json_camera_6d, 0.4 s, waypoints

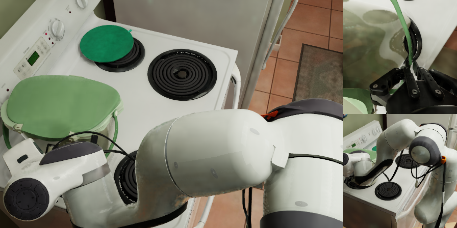R -303 135 878, -23 0 97, -21 98 -5, 17. Camera 911, 2 -59 -81
{"arm": {"position": [-0.303, 0.135, 0.878], "rotation": [0.951, 0.211, 0.225, -0.205, 0.977, -0.049], "gripper": 0.017}}

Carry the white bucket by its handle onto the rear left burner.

{"arm": {"position": [-0.305, 0.136, 0.923], "rotation": [0.966, 0.117, 0.231, -0.168, 0.962, 0.214], "gripper": 0.000}}
